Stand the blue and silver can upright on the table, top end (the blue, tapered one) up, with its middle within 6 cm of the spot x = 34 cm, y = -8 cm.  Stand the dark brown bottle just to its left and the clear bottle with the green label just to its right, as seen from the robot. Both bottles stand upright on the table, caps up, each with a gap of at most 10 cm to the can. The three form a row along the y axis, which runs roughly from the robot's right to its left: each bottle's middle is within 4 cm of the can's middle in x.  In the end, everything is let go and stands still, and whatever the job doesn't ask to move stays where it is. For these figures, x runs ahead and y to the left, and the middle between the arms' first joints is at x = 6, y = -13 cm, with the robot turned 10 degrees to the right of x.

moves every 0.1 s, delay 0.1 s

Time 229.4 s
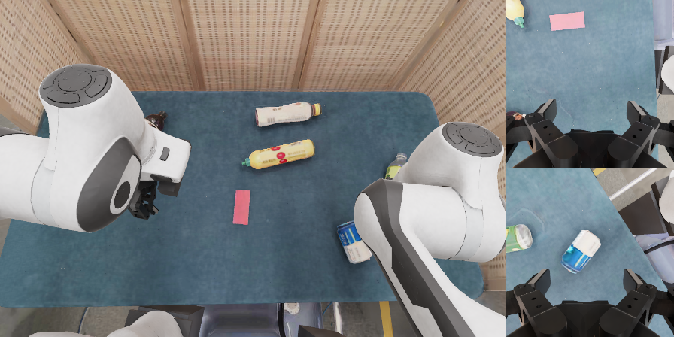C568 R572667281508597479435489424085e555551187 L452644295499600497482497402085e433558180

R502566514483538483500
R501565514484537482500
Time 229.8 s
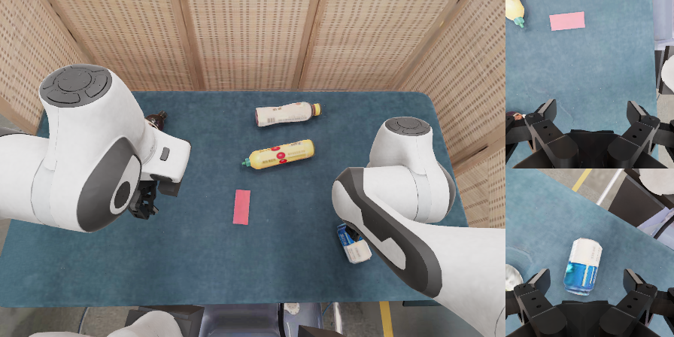C568 R572684282513591461411494456085e561552213 L452644295499600497482497402085e433558180

R501547508491517490500
R501536507494511493500
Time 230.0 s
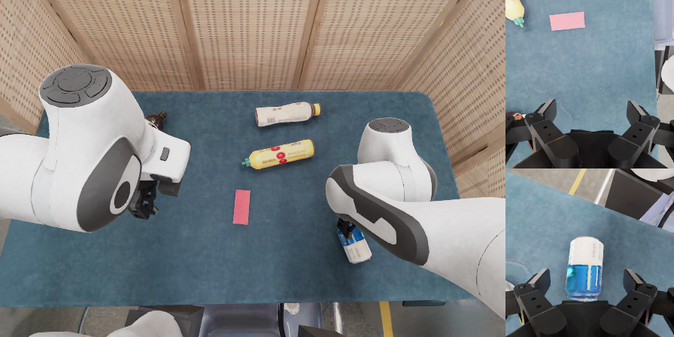C568 R572692283514588455406497466085e564555222 L452644295499600497482497402085e433558180

R501521506497505496500
R502511505499503497500
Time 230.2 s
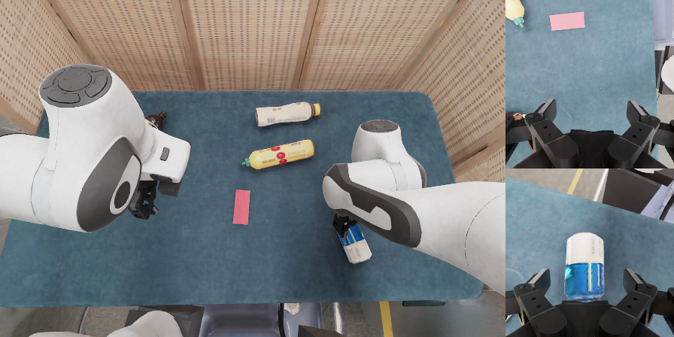C568 R572696283513587452405498469085e566557228 L452644295499600497482497402085e433558180

R503504504
R503502503
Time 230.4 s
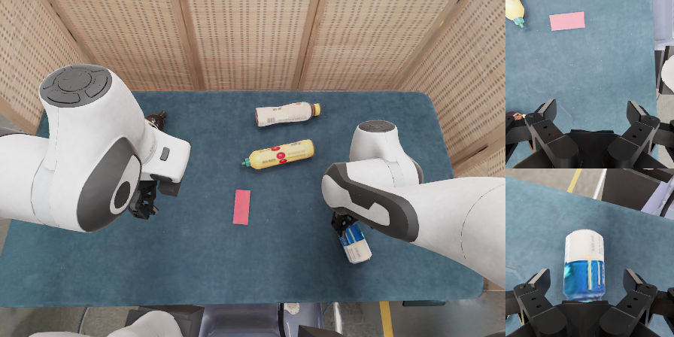C568 R572697284513587452405498470085e566557229 L452644295499600497482497402085e433558180

R503502502
R503503501
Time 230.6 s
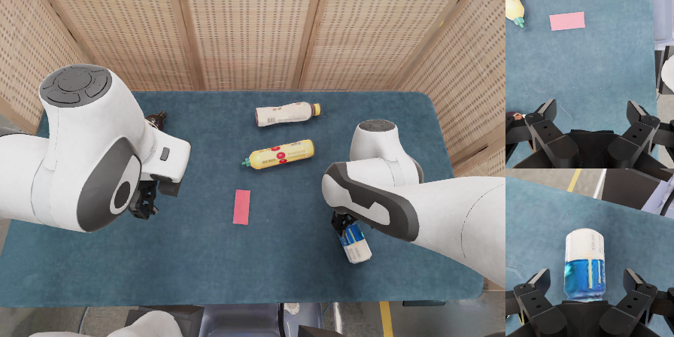C568 R572697284513587452405498470085e566557229 L452644295499600497482497402085e433558180

R502503501
R501503501
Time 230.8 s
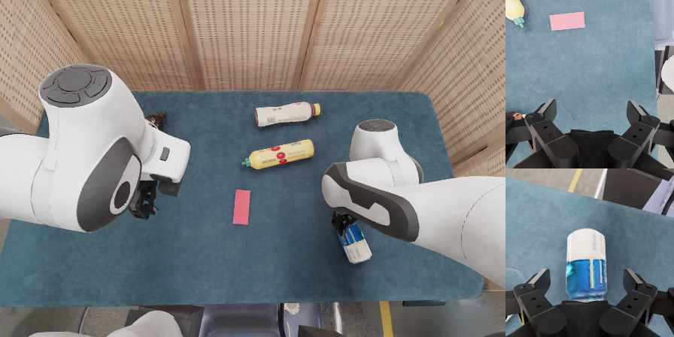C568 R572697284514587453405500470085e566557229 L452644295499600497482497402085e433558180

R500503501
R500503501
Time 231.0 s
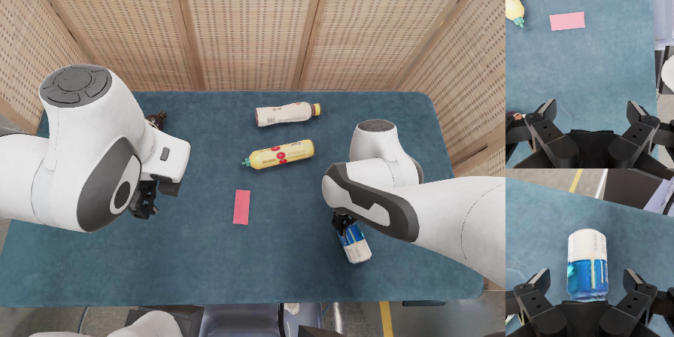C568 R573697284515587452404500471085e566557229 L452644295499600497482497402085e433558180

R500502501
hold
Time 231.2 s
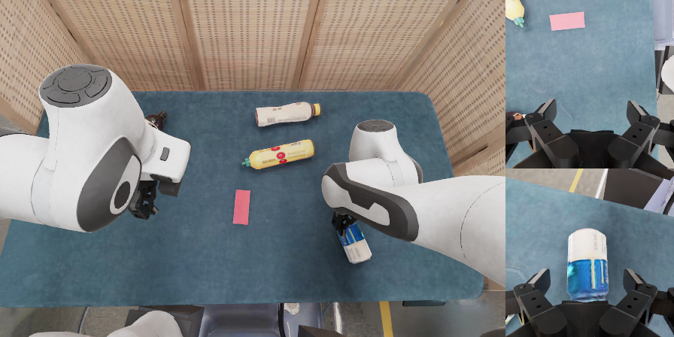C568 R573697284515587452404500471085e566558230 L452644295499600497482497402085e433558180

hold
hold
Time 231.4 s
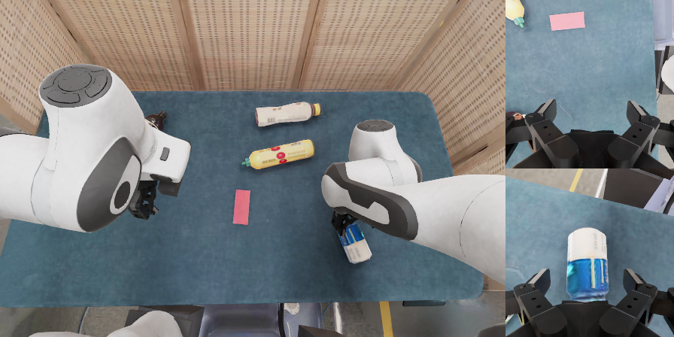C568 R573698285515587452404500471085e566558230 L452644295499600497482497402085e433558180

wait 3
R501505496
R501510493
R502528491500499500500
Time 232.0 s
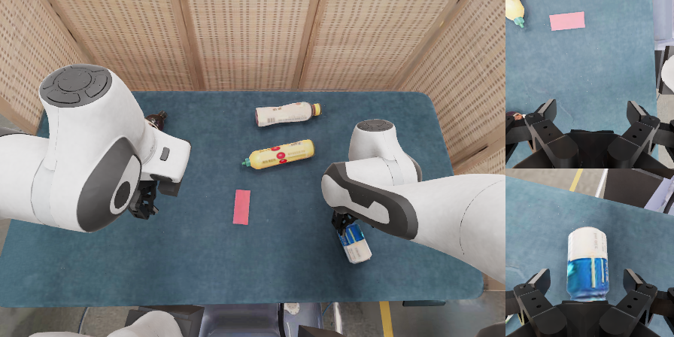C568 R573698285515586452404500470085e567558231 L452644295499600497482497402085e433558180

R502544489
R502551486
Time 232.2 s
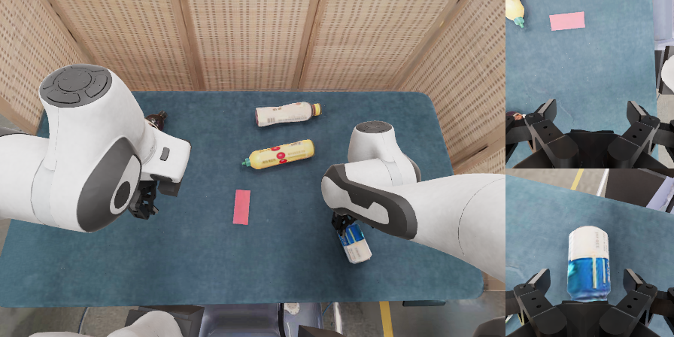C568 R573702284516587453405501469085e567559233 L452644295499600497482497402085e433558180

R502551484
R501538486
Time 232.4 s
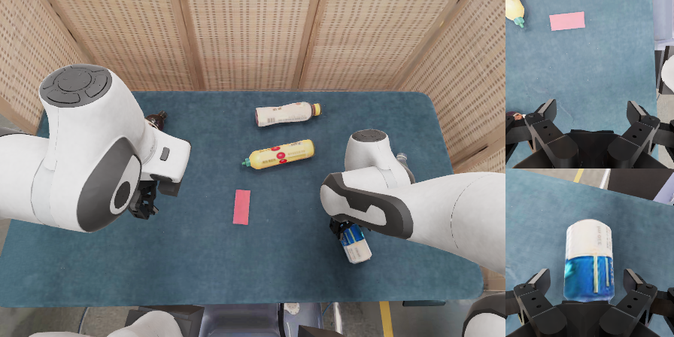C568 R574710282516587452405500469085e569562237 L452644295499600497482497402085e433558180

R501524489
R501510494
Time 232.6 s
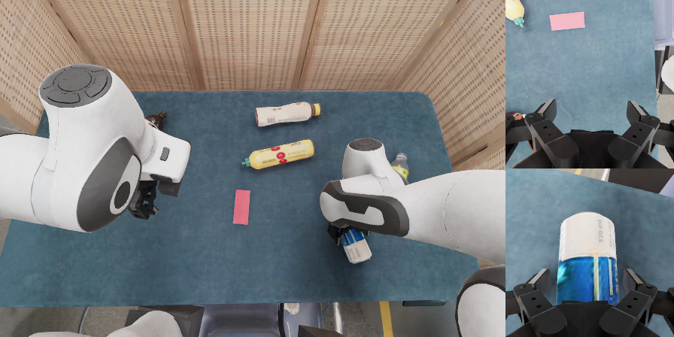C568 R574715281515586451405499470085e570564241 L452644295499600497482497402085e433558180

R501502497
R501498498
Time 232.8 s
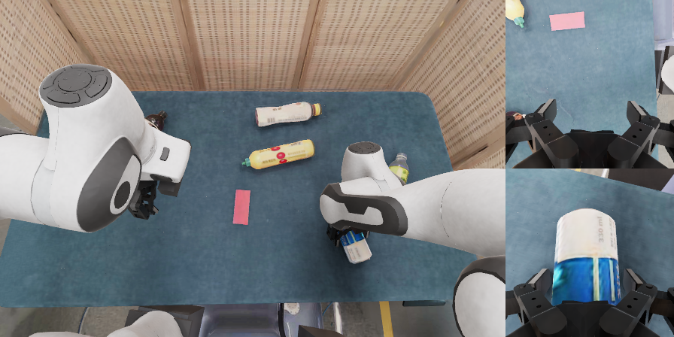C568 R574716280514586451405499470085e571565242 L452644295499600497482497402085e433558180

R501498498
R501498498
R501498498
R501498498501499499491
R500498497501499499491
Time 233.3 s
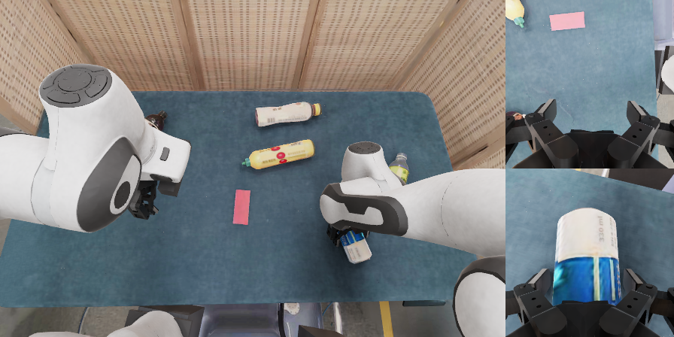C568 R574716281515586452405499470085e571565242 L452644295499600497482497402085e433558180

R499497496501499499481
R499497496501499499489
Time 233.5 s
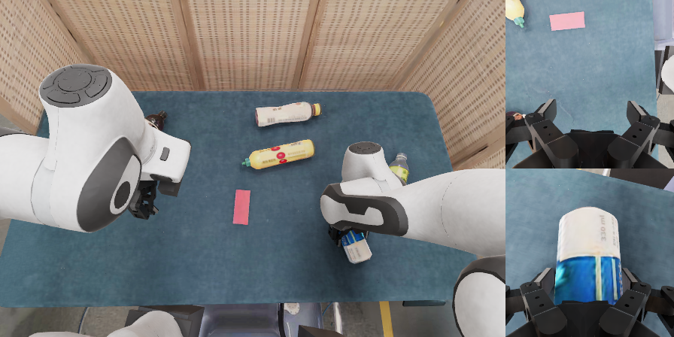C568 R574716281515586452405500470076e571565242 L452644295499600497482497402085e433558180

R499497496500499500480
R500497497500500500489
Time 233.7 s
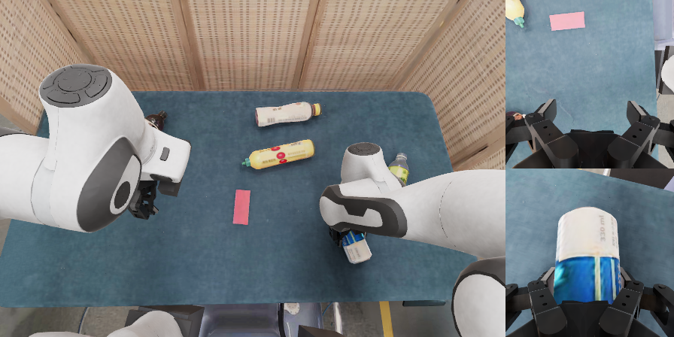C568 R574716280516587452405500469066e570564241 L452644295499600497482497402085e433558180

R501497499500500500460
R501497501500500500460
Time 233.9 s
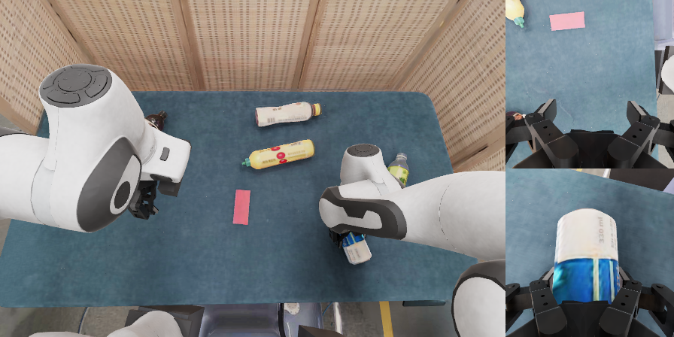C568 R574716280516587452405500469063e570564241 L452644295499600497482497402085e433558180

R501493501500500500460
R500490501500500500460
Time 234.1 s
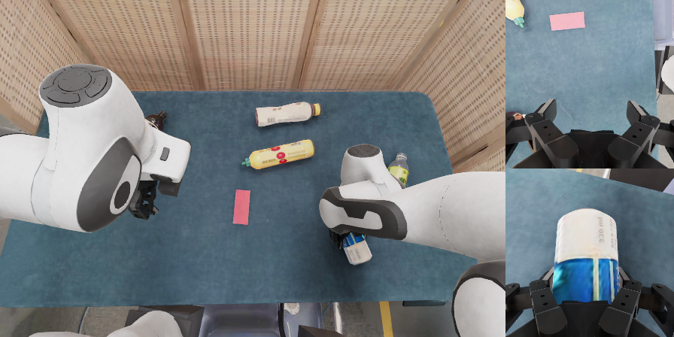C568 R574716280516587452405500469063e570564241 L452644295499600497482497402085e433558180

R500477501
R500465500
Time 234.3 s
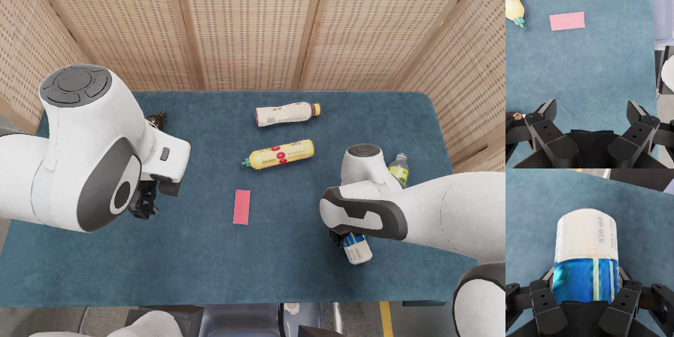C568 R574715280516587453405501469063e570563240 L452644295499600497482497402085e433558180

R499454499
R496448499
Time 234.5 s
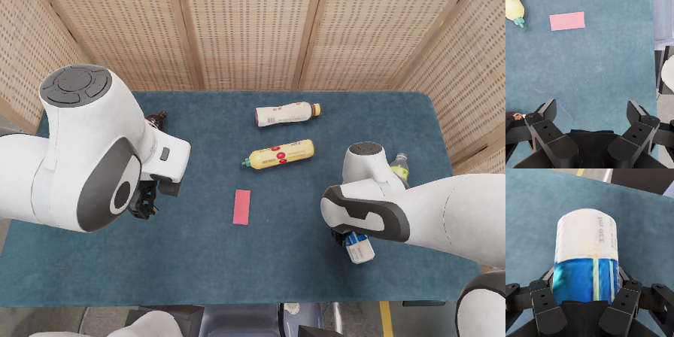C568 R576710280518587453405503469063e569561236 L452644295499600497482497402085e433558180

R493455498499500503490
R492465497499500504490
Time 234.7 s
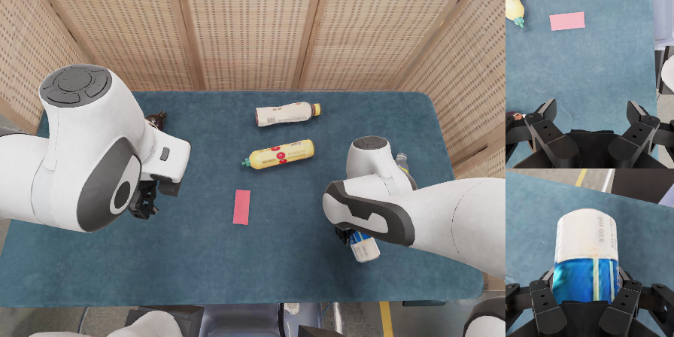C568 R576703281518587454405504469063e567559232 L452644295499600497482497402085e433558180

R491479496498500504490
R491490496498500504490
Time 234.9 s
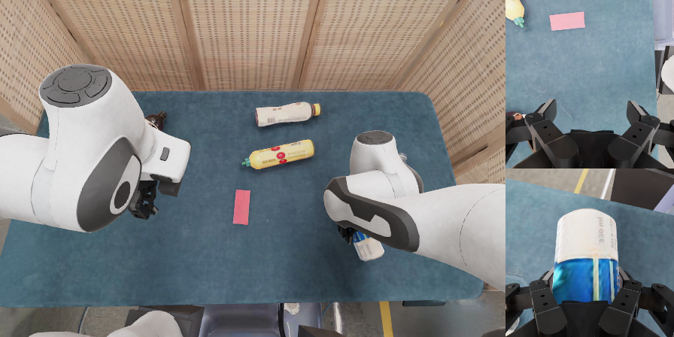C568 R576699281519587454405504469063e566557228 L452644295499600497482497402085e433558180

R491496497497500505490
R490498498497500505490
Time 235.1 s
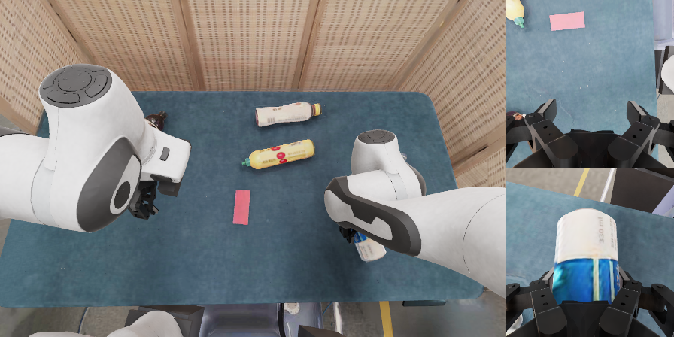C568 R576699280519587454405505469063e565556227 L452644295499600497482497402085e433558180

R490498499497500505490
R491497500497500505490
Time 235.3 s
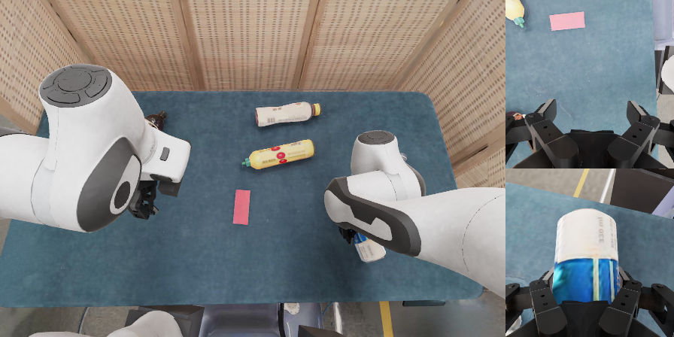C568 R576699280518587454405504469063e565556227 L452644295499600497482497402085e433558180

R493497501498500504490
R496497502
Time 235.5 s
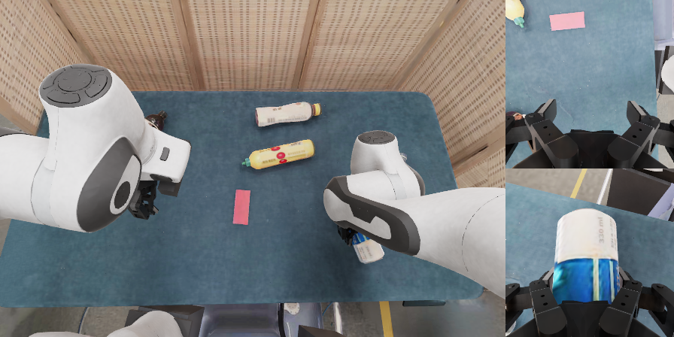C568 R574699279516587453405501469063e565556227 L452644295499600497482497402085e433558180

R499498504
R501498504
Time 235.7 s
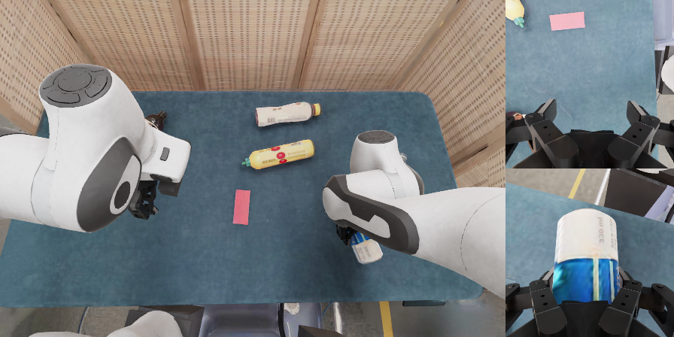C568 R574698279516586452405500469063e565556227 L452644295499600497482497402085e433558180

R502499503
R502500502
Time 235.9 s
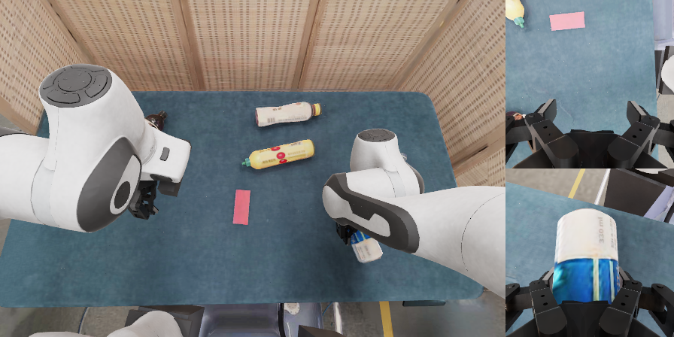C568 R574698280515587452405500469063e565556227 L452644295499600497482497402085e433558180

hold
hold
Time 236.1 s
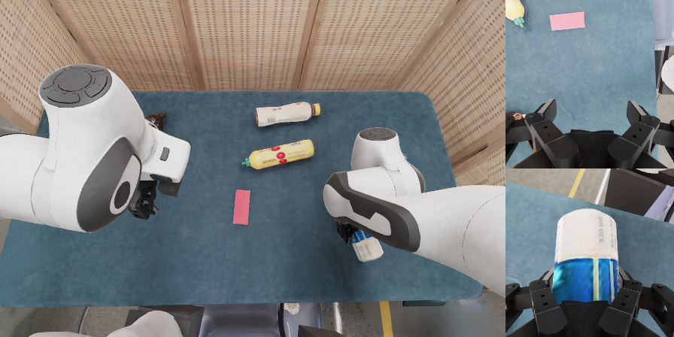C568 R574698280515587452405500469063e565556227 L452644295499600497482497402085e433558180

hold
R499502499
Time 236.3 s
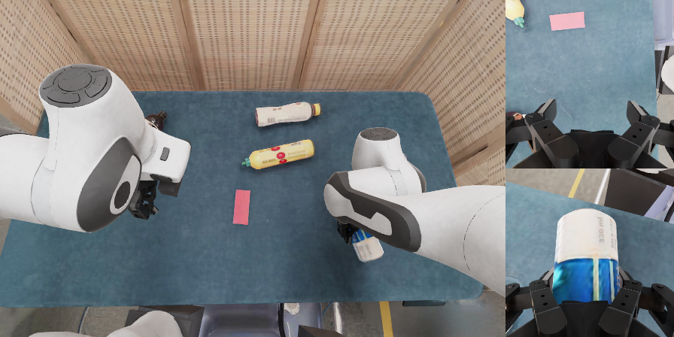C568 R574698280515587452405500469063e565556227 L452644295499600497482497402085e433558180

R499502499
R499502499
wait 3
R495499499
R490495499500499500490
R476489498500496506490
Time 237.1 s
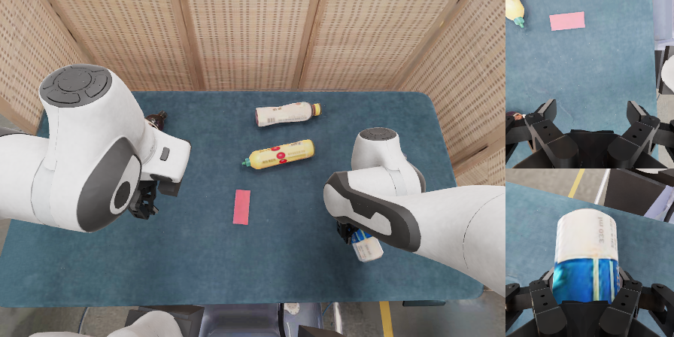C568 R573698280515587452405499469063e565556227 L452644295499600497482497402085e433558180

R464484498500493510490
R454480498502487520490
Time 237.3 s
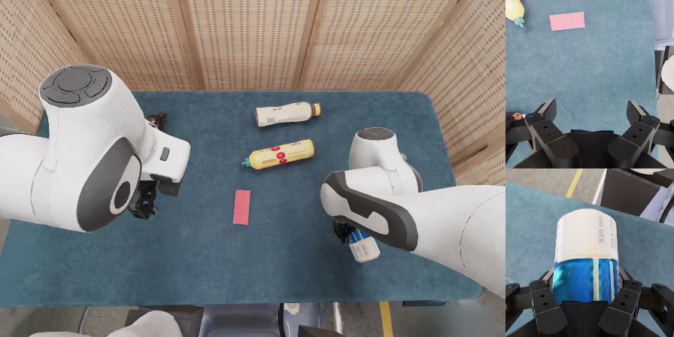C568 R568697279511587451406494467063e565556227 L452644295499600497482497402085e433558180

R449476499504482526490
R448475498507479531490
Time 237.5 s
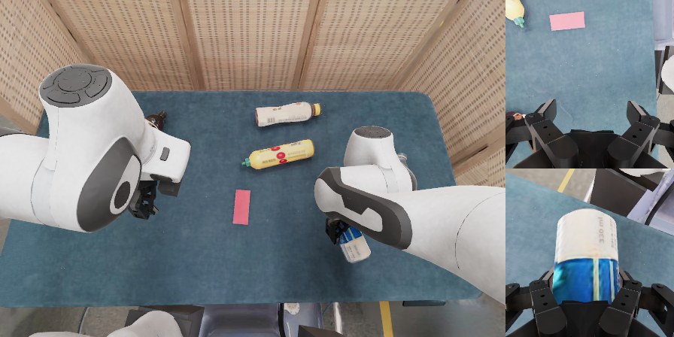C568 R560695280502588452410481461063e563556225 L452644295499600497482497402085e433558180

R449477495509477532490
R450481492511477533490
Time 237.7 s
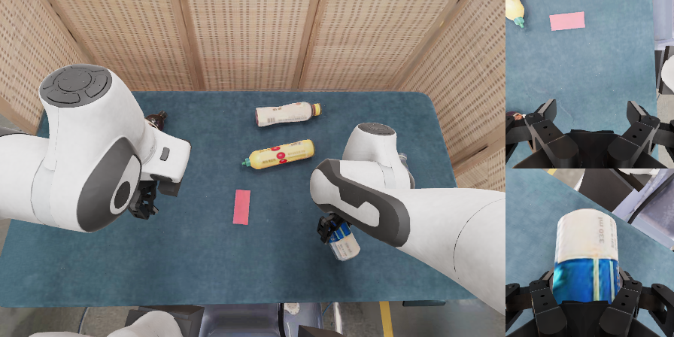C568 R551692280491588454420466451063e562555222 L452644295499600497482497402085e433558180

R450484490512476533490
R449488490514477532490
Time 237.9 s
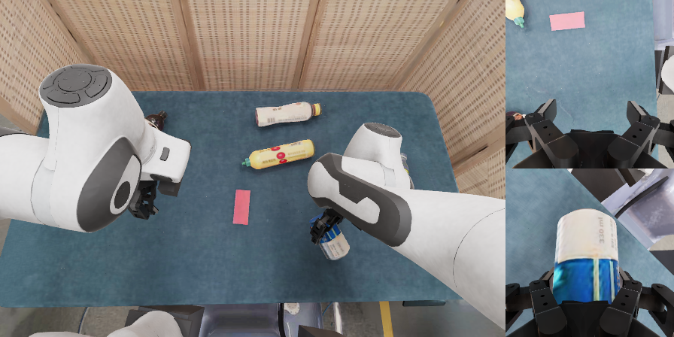C568 R543690280479587456434454440063e561554220 L452644295499600497482497402085e433558180

R449490491516477532490
R449492492518478531490
